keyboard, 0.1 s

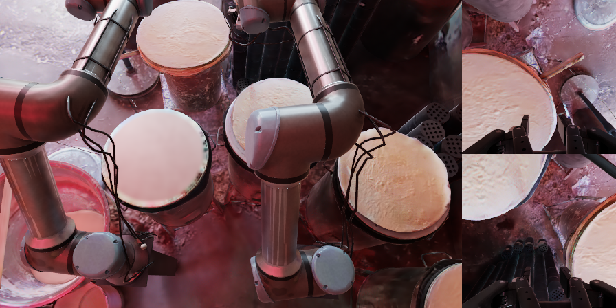R 69 772 812, 6 96 28, -97 0 23, 44. L -362 778 863, 6 96 28, -97 -1 23, 44. Camera 1775, 1 92 39, 100 -1 0

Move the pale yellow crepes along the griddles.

R> a1 L> w1
